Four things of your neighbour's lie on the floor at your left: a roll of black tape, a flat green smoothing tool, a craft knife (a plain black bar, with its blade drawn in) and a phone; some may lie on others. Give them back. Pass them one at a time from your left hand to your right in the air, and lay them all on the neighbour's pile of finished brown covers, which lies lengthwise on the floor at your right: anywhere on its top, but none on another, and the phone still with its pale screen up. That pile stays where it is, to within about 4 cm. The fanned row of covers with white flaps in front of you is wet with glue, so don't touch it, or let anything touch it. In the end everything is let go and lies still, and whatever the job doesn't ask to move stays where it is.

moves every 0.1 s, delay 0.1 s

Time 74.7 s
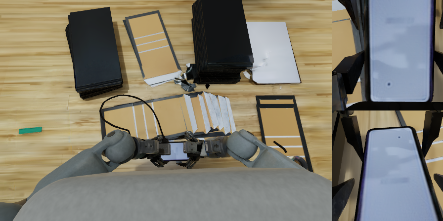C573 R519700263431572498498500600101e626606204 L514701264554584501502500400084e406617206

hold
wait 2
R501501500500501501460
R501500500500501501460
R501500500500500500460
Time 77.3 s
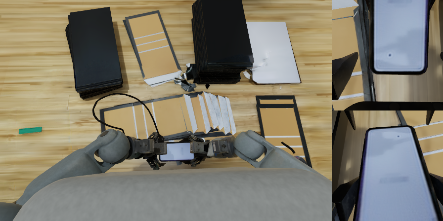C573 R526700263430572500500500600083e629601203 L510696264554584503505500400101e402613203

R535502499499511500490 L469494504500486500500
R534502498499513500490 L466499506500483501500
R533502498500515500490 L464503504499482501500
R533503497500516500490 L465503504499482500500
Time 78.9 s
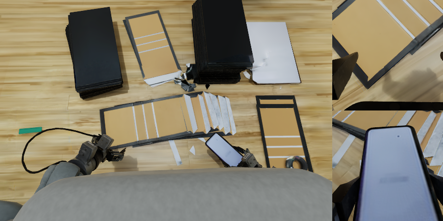C573 R578701263451568555576501565083e631573176 L455697275526584547588500452101e422596159

R533501498501515500490 L462504505500481501500
R534502497501515500490 L463504505500481501500
R533502498501516500490 L464504505499481500500
R533502498500516499490 L463503507500481500500
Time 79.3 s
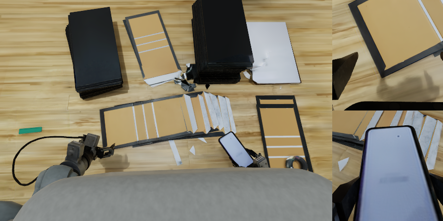C573 R591701263464566566588501547083e627572170 L441699277512585551598499478101e432598155

R533501499501516500490 L463502508500481501500e510509503
R533500499501516500490 L464503507500481501500e503508505
R533502499501516499490 L465503507500483501500
R532502500501515499490 L465504506500482500500
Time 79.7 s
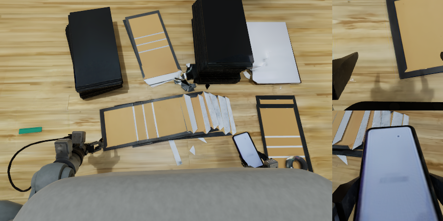C573 R604701263481566573597501525083e621573165 L427700280497585552600500505101e438603157

R530503506501515500490 L463503507500481500500
R529503512501516500490 L463503508500481500500e504515513
R526503518502516500490 L464502508500481500500e498514514
R523504522502515499490 L464503507499482501500
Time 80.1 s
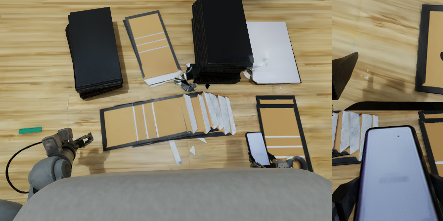C573 R616703265498565576600501502083e616576162 L412701282484585549595499533101e445610161

R522505524502515499490 L465503508500482500500
R522505525502516500490 L465502508501482500500
R522505525502516500490 L464503506500482501500
R523504525502515499490 L465503507500481500500e494516523
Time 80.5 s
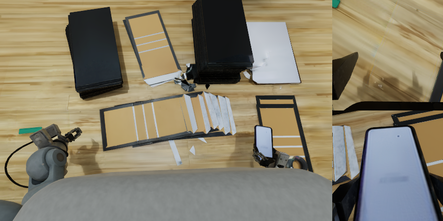C573 R625706273516564575598501479083e611585162 L398703285471586543583500556101e446617169

R523504525502515499490 L465503508500481500500e495517526
R523505525502516499490e481531509 L463502508500482501500
R522505525502516499490e480532511 L464502508500482500500
R523504525502516500490 L465503507500481499500e497517533
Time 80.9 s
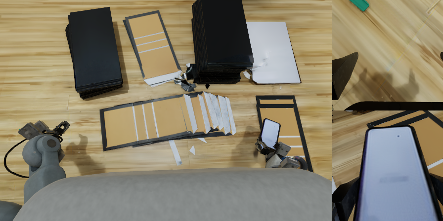C573 R635708281533563571591500458083e604597165 L384704287461586533565500576101e446624179

R524504525502516499490 L464503508500481500500e489514532
R523504526502516499490 L463503507500482501500
R522505525502515499490 L465503508501481500500
R523504525501515499490 L465503507500481499500e485509536
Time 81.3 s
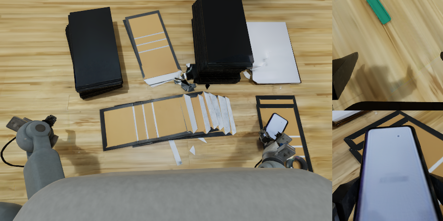C573 R644711290549561562578500438083e598609172 L370705289454586521542500591101e445630193

R523505524501516499490 L466504508500481499500e476505534
R522504526502516499490 L463502507500482501500
R521504523501514499490 L470504507500483500500
R518503520501512499490 L473503505500485499500e477499527
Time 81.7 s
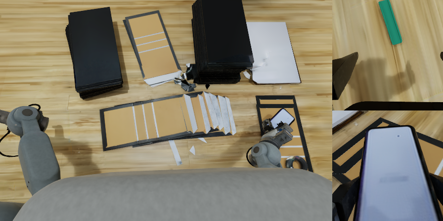C573 R653713298562560550563500422083e592620184 L356707292450586508516500599101e439633207

R515503516501510499490 L477502505500488499500e473496518
R508502510501506499490 L485501501499495501500
R508500507500505499490e506504514 L492503502500496500500
R509501506500505499490e507503514 L490502501500494500500
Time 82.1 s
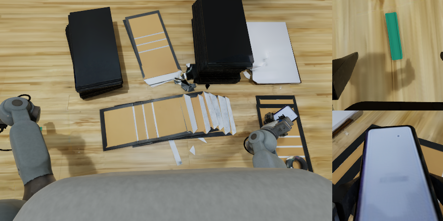C573 R657715303569559542552501415083e590626194 L349708293450587501502499600101e433632215

R508500510501504499490 L488500502500494500500e488497512
R505501508500503500490 L489499502500495500500e488497509
R505501506500503500490 L491500501499496500500
R505500505500503499490 L494501502500497500500
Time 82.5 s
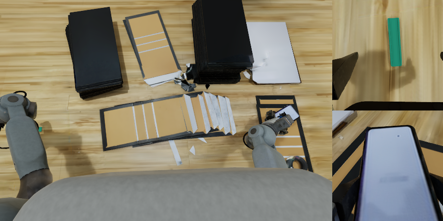C573 R660715306571559539548501412083e591627199 L345708294450587498494499600101e430632219

R505500505500503499490 L493500501500497500500
R505500505500503499490e505501510 L492500500500496500500
R505499505e507500508 L493499501500496501500
R503499504 L496499500
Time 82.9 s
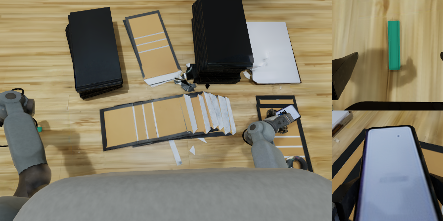C573 R661716307573559536544500410083e591628202 L343708294450587495490499599101e429631222

R501499502
hold
R501498502
R501498501
R501499501
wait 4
R503504502 L500506500500501500460
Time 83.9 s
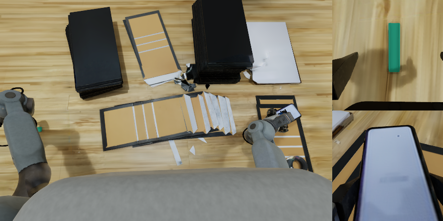C573 R662715308573558536544500410083e592628203 L342708294450586495488499599101e429631223

R506509503 L500512500500501500460
R511518505 L501524499500500499461
R514525507 L501531499500500499479
R509518503 L501522499499500499491
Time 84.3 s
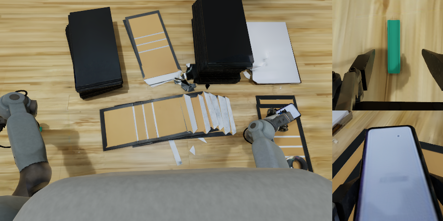C573 R665720309573558536544500410083e592629207 L342714295450587495489499599058e428631224

R505513500 L501520498
R503512501 L499519501
R502512501 L502522499
R500507501 L501513499
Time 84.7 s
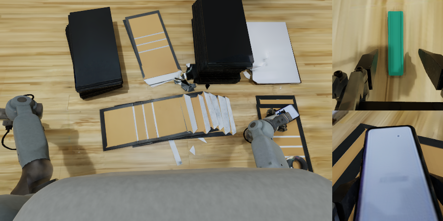C573 R668725310573558536544500410083e592630212 L342723294450587495489500599053e428631227

R499506500 L501510500
R499506500 L499510501
R499507500 L501511500
R498506500 L501509500
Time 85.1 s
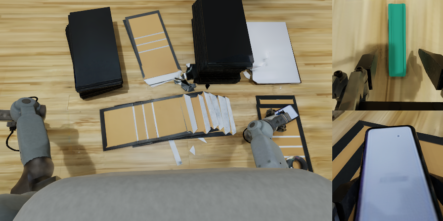C573 R668728310573558535543500410083e592631214 L342727294451587495489500599053e428631228

R498505500 L500508501
R499503500e505499502 L500505501
R499504500e505499503 L500505500
R499504501 L500506501
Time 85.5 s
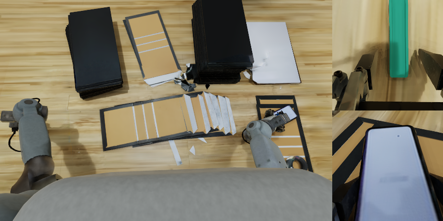C573 R668729310573558535543500410083e593631215 L342730294451587494489500599053e427631230

R499504500 L501506501
R499502500 L500503501
R499501500 L500501501
hold
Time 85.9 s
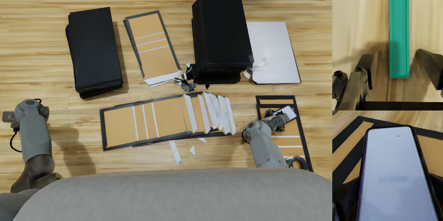C573 R668730310573558535544500410083e593631215 L342732294451587494489500599053e427630230

hold
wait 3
R499501500501501500519 L500500500500501500460
R499501500501501500519 L500500500500501500460
R500501500500500501517 L500500499500500500460
